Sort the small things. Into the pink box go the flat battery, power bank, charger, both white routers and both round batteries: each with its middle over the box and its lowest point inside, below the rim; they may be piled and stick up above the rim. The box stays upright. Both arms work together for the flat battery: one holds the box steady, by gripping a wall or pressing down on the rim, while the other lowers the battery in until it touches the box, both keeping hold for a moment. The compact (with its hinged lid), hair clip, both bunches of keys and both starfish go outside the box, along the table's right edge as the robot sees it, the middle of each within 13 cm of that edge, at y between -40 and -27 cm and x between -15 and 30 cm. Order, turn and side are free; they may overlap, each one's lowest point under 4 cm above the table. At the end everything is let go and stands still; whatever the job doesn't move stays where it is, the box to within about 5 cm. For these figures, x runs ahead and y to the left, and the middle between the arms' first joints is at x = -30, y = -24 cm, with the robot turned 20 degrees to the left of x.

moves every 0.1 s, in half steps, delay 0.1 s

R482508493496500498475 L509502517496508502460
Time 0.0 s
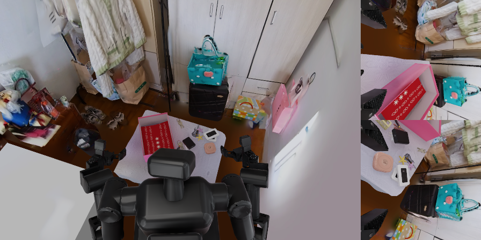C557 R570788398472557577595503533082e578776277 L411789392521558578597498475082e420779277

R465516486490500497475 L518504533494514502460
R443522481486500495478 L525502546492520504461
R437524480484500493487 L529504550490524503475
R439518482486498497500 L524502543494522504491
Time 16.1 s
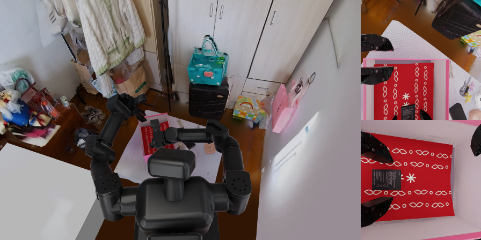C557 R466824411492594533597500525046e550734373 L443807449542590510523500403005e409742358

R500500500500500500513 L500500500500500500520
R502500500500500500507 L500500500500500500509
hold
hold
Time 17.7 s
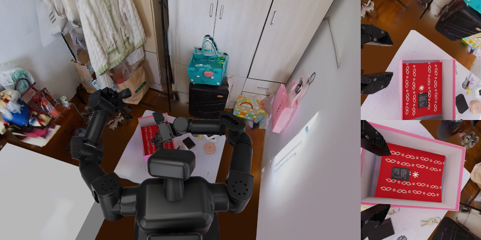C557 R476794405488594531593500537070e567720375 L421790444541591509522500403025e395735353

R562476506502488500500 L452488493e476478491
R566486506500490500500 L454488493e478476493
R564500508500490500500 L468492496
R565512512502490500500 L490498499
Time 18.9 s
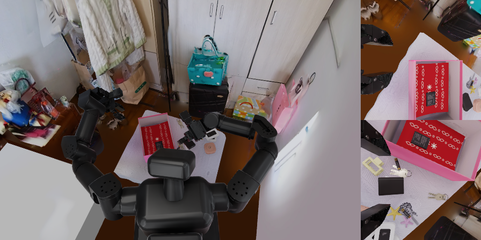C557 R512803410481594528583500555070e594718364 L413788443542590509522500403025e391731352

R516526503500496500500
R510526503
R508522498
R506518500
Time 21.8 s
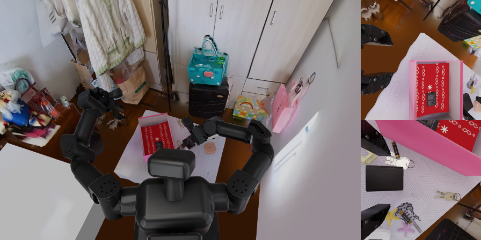C557 R514821413480594528582500557070e592725364 L413788443542590509523500403025e390729351

R500498500500500498460
R500498500500500498460
R498498500500500500460
R500498502500500500460
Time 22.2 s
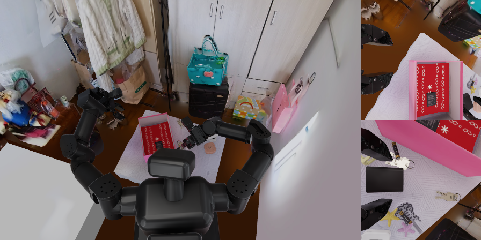C557 R514821413481594528582500557052e591725364 L413788443542590509523500403025e390729351

R500498502500500500460
R500498502500500500460
R500480502502502500490
R502460502
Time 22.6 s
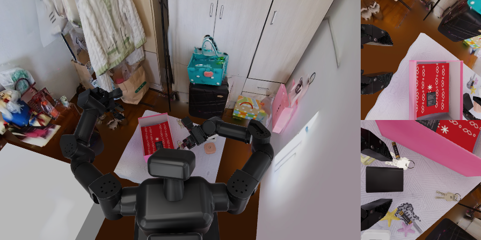C557 R514820413482594528583499556052e592724364 L413788443542590509523500403025e390729351

R494430502
R486410503
R460404502
R440408497e475480519
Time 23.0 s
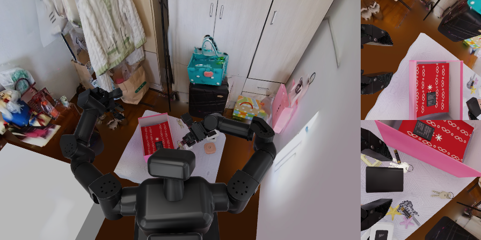C557 R511805412482594528583499555052e591720365 L413788443542590509523500403025e390729351

R428434492e463494522
R428458492
R430470490
R430478492
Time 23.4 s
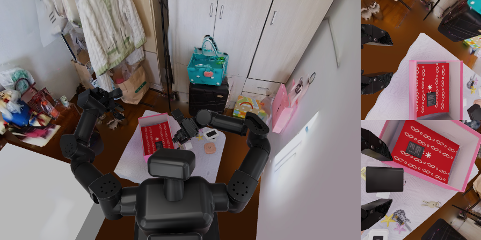C557 R497795409482594528583499556052e583718370 L413788443542590509523500403025e390729351

R428486494
R428492490
R430504492
R432518494e443528511
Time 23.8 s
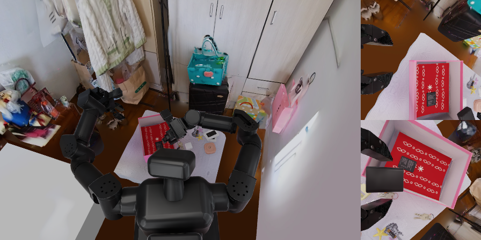C557 R482794407481594529582499557052e572719374 L413788443542590509523500403025e390729351

R434524494e441534509
R442538497
R452550503
R462558504
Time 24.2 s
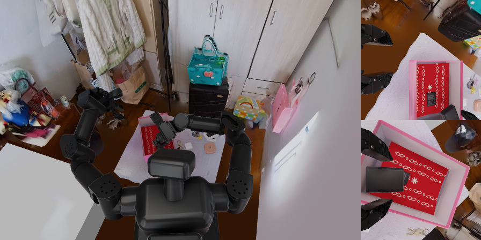C557 R470801407481594529582499557052e561724375 L413788443542590509523500403025e390729351

R472560502
R484554507
R492546508
R494536506
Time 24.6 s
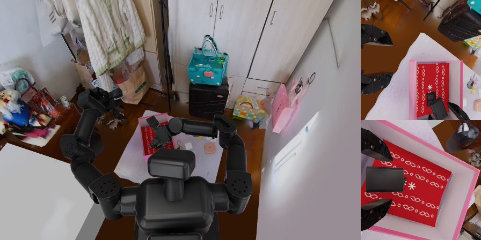C557 R466812408481594529583499557052e555729374 L413788443542590509523500403025e390729351

R496520502e494518494
R498516502e496518494
R494516502
R494516504
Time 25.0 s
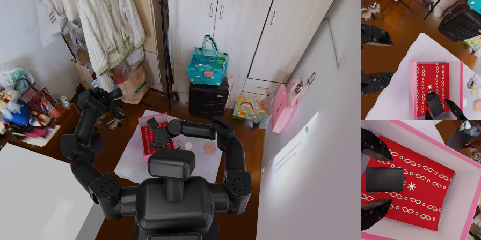C557 R465817408481594529583499556052e553732374 L413788443542590509523500403025e390729351

R498512504
R500512502
R498512502
R496512502
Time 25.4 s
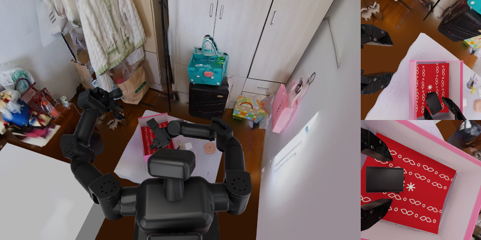C557 R465820409481594529583499556052e552733373 L413788443542590509523500403025e390729351

R498512502
R498506502
hold
hold
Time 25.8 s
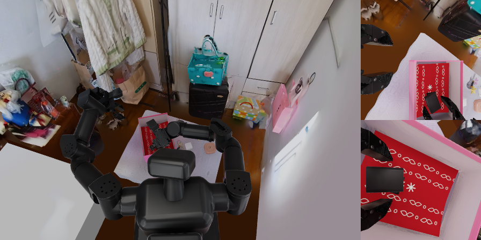C557 R465821409482594529583499556052e552734373 L413788443542590509523500403025e390729351

hold
hold
R498498500500500502515
R500498500500500502515
R500498500500500500513
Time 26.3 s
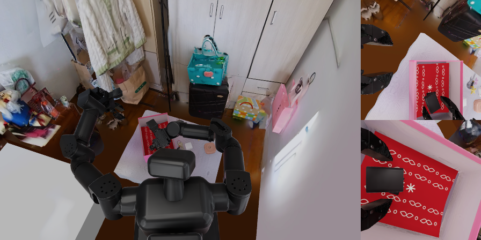C557 R464821409481594529583500556059e552734373 L413788443542590509523500403025e390729351

R500500500500500500507
hold
hold
hold
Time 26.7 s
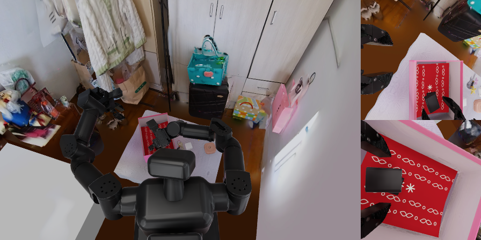C557 R464821409481594529583500556066e552734373 L413788443542590509523500403025e390729351

R502480500500500500511
R502460500500500500511
R508430504500488500509
R516412507500474500505
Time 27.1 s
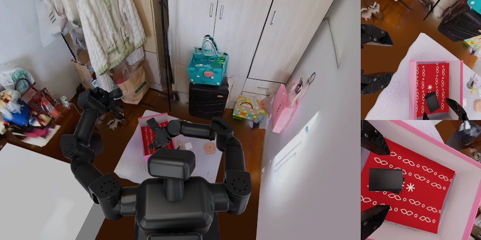C557 R465814408480594527581500559076e555730374 L413788443542590509523500403025e390729351

R545414519502468500500
R571426522502464500500e562452504
R581456525502468500500e562470498
R569476518500472502500
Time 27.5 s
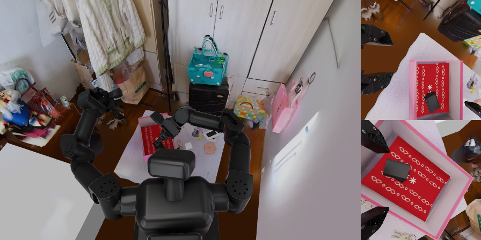C557 R477800412473594522564500577077e564721375 L413788443542590509523500403025e390729351

R557488511500476500500
R559494513500476498500
R565502514500472500500
R559504511500478500500
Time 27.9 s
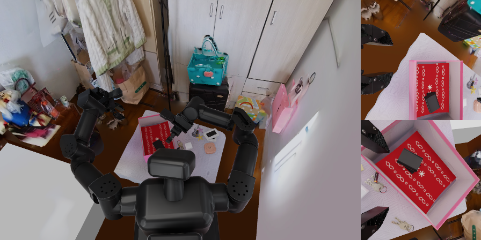C557 R490799416469594516547500588077e573717374 L413788443542590509523500403025e390729351

R558506507500478498500
R562508508500472498500
R558506509500476500500
R558508507498476500500
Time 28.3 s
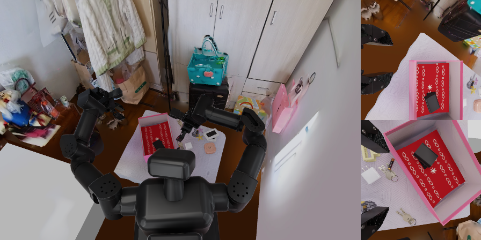C557 R502801418467594511532500595077e583713370 L413788443542590509523500403025e390729351

R566510510498472498500
R562510510500478498500
R558512509500478498500e535500480
R563512512500474500500e535504478
